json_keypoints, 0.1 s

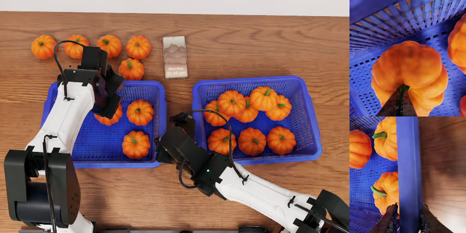R 266 64 96, 50 49 -71, 1 -82 -57, 17. L 370 231 94, 18 4 -98, -39 -92 -11, 5. Camera 46 35 896, 35 -1 -94, 1 -100 1
{"right": {"points": [206.7, 4.8, 181.9, 266.2, 79.3, 106.8, 266.5, 49.0, 86.0]}, "left": {"points": [348.7, 226.5, 211.6, 365.3, 219.9, 92.3, 375.0, 242.7, 95.0]}}

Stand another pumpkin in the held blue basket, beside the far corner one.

{"right": {"points": [206.6, 4.7, 181.7, 266.2, 72.3, 101.8, 266.4, 55.8, 90.5]}, "left": {"points": [347.8, 228.1, 214.6, 366.6, 223.3, 95.7, 374.3, 241.6, 97.9]}}
